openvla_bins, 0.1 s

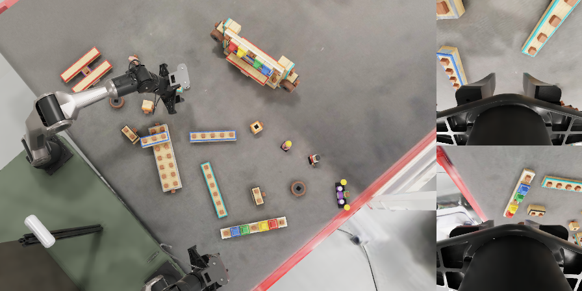R 3 342 1249, 49 -16 86, -48 -87 11, 44. L -130 -174 1437, 40 7 91, -20 -97 16, 45. Camera 1498, 0 -14 -99

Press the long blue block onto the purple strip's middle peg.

128 128 128 128 128 128 132 133 135 128 128 129 130 135
